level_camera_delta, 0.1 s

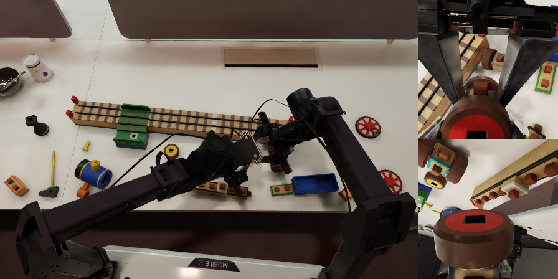R 110 706 299, -73 67 -13, 38 25 -89, 31. L 83 686 282, 64 62 46, 41 23 -88, 51. Camera 878, 0 90 44, 100 0 0

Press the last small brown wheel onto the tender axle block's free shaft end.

R489484492498499509469 L497520501497500506459
